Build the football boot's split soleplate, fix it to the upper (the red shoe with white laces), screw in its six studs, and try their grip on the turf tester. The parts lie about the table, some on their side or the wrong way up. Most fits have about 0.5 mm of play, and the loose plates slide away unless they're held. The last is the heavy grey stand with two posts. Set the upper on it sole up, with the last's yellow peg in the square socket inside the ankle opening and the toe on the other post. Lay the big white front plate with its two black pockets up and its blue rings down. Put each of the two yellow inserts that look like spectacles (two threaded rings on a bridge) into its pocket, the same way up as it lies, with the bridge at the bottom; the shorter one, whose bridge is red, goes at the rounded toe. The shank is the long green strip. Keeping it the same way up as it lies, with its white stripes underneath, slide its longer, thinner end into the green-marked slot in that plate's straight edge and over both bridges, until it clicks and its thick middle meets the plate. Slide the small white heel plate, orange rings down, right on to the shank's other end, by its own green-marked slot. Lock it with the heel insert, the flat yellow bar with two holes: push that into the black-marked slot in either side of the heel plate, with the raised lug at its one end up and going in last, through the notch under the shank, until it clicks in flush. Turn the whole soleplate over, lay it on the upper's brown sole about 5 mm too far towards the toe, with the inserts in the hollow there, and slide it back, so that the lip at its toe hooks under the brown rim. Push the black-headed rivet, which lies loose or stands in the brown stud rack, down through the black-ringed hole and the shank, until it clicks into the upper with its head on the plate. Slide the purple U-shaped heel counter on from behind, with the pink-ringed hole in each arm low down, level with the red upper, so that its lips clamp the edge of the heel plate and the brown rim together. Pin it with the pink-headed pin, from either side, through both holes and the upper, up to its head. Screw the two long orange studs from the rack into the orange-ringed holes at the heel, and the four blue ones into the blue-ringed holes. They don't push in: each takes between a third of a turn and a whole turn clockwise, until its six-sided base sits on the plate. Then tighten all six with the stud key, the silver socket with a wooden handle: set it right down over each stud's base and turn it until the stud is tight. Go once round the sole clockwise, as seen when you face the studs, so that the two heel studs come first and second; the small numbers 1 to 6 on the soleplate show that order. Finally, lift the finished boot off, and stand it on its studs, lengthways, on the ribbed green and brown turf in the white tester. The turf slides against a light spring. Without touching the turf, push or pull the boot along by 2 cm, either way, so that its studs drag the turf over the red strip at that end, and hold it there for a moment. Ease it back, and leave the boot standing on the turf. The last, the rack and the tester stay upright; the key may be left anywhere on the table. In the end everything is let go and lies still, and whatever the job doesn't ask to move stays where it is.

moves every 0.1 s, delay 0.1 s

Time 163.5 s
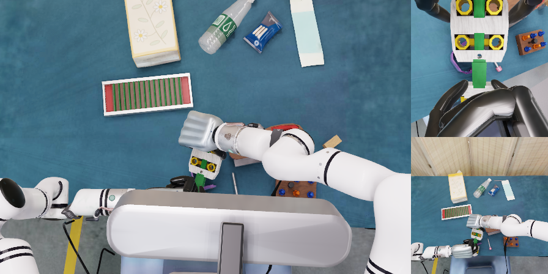C579 R501741287512586450413534537073e568639254 L491742267542589519587466463031e411673255

L505509505
L504507503
L503506503
L503506503
L503506503
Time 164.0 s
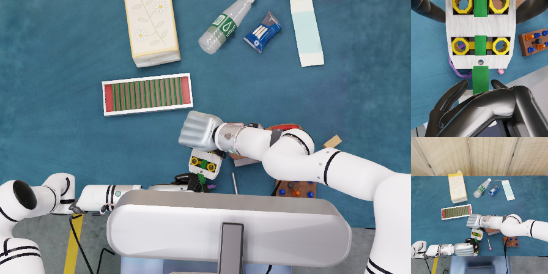C579 R501741287512586450413534537073e568639254 L493746269542589518586466463031e413678255

L503505502
L502503502500500499485
L501501501500500499485
L501500501500500500474
L500501501500500500482
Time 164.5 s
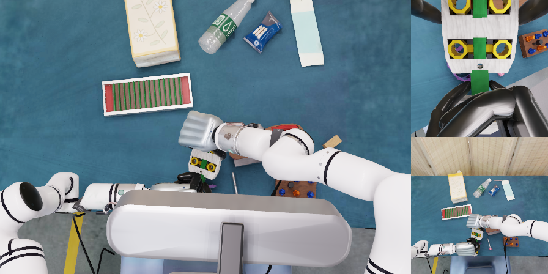C579 R500741287512586450413533537073e568639254 L495748269543589518586466462022e415681255

L500500501500500500483
L500500501500499500483
L500500501500499500483
hold
hold
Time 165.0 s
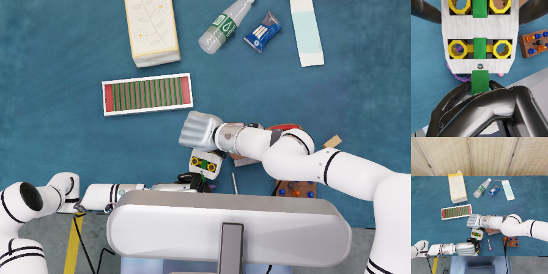C579 R501741287512586450413534537073e568639254 L495749270543589518586466463021e415681255

hold
R499500500500500500514
hold
R500500500500500500519
R500500500500500500513
R500500500500500500508
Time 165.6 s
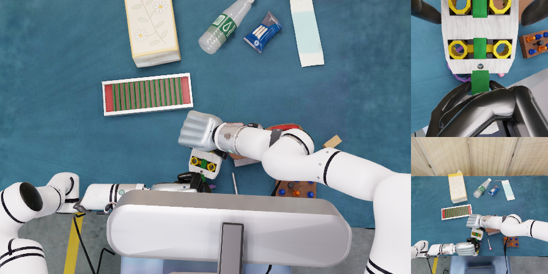C579 R500741287512586450413533537082e568639254 L495749270543589518586466463021e415681255

hold
R499491505
R497481511
R496474516
R496475514
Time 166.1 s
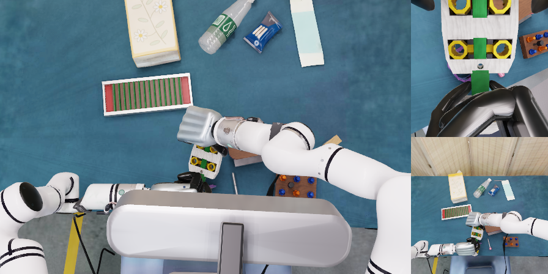C579 R500737290512586450413534537085e569638253 L495749270543589518586466463021e415681255

R498485507
R499495502
hold
hold
hold
